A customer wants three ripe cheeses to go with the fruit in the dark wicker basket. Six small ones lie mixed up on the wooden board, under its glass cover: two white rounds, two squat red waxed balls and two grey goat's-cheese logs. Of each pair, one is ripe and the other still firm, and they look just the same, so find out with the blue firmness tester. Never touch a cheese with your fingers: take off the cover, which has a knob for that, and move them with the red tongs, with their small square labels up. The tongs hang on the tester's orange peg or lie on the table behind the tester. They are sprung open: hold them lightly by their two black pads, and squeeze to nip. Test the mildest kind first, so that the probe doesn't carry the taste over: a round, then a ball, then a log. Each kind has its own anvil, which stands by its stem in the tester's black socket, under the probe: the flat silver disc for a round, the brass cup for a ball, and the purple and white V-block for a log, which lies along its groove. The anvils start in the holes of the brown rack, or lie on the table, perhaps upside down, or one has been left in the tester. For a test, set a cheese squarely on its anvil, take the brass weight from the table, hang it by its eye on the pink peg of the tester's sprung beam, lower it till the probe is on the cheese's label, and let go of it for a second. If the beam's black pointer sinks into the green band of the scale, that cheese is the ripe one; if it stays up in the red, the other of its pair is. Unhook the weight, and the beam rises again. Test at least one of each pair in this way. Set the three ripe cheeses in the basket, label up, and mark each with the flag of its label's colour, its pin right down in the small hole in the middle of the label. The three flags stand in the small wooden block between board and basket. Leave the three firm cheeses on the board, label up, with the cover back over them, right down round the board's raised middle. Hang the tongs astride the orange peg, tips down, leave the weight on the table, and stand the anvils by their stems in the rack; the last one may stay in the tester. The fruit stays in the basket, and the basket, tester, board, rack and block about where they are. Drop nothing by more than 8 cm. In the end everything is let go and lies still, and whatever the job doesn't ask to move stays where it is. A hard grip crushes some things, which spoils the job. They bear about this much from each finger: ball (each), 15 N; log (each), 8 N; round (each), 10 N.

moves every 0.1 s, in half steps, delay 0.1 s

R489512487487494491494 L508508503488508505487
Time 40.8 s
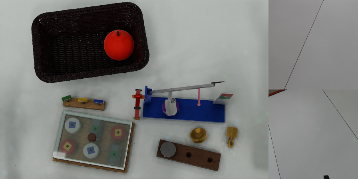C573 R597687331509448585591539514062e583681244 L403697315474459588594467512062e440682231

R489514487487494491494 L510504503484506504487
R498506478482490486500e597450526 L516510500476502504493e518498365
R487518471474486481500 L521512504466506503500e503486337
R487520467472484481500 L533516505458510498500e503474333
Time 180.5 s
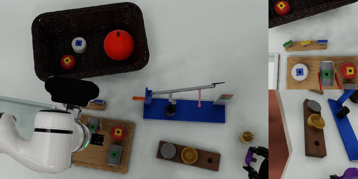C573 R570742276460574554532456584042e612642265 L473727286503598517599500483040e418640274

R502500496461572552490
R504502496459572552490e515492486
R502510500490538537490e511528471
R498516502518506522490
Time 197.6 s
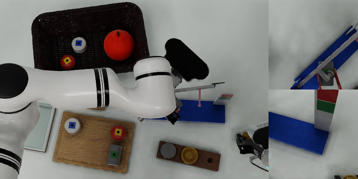C573 R573756293485587548596500530028e596639278 L517727302512599512569500428041e456637285

R502500500500500500473
R500500500500500500472
R502484500
R502472500
R503468506
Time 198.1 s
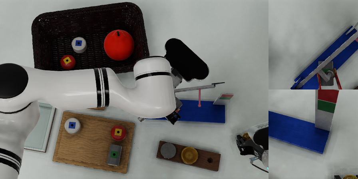C573 R572755292485587547596501529028e596638278 L517727302512599512569500428041e456637285

R503474508
R503478506
R503482506
R502484504
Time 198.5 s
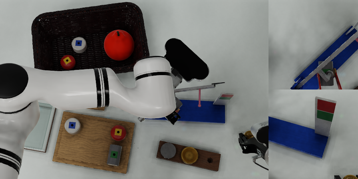C573 R572750292485587547596501529028e597634279 L517727302512599512569500428041e456637285

R502486504
R502486504
R502486504
R502490504
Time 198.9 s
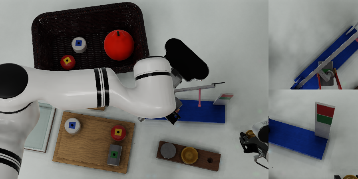C573 R572748292485587547596501529028e597631279 L517727302512599512569500428041e456637285

R502494504
R500496504
R500498504
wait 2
R477484506 L491480491
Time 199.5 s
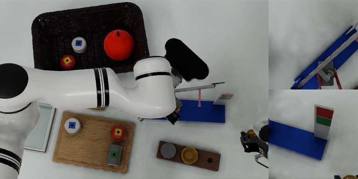C573 R573747292485587548596500529028e596630280 L517727302512599512569500428041e455637285

R451468513 L482458484
R433462513500496502490 L473458475500498500500
R439464512500494500490 L468468467
R439466512 L473486454500490500490
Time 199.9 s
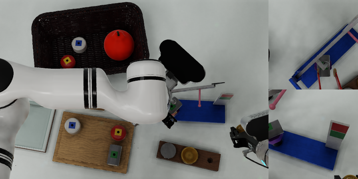C573 R564741294485587548595500530028e590626283 L514720298512599512570500429041e452634286

R437464512500496500490 L481498448502482500490
R437464510e417456515 L476506446502482502488
R439464510500494500490e346442508 L471506449500480502491
R458480504500492500490 L479504472500490500492
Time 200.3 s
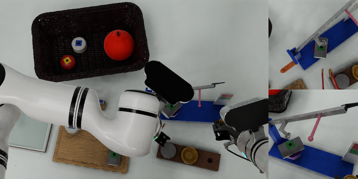C573 R552733297485587547596501530028e575618286 L509720287511598514579500439036e449634286

R456482504502488498490 L473504491500492500509
R462480504 L464504500500486500509
R456478504500492498490 L460506500500486502506
R476488500500492498490 L476502500500492502500
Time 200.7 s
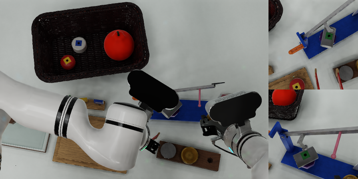C573 R544729299483586547595501532028e551610283 L503720284510598514584500446045e445636285

R482490502e451488477 L480502502500494500500
R484490500e447486471 L480502502500494500500
R478490500 L480502504500494500500
R486494499 L484500504
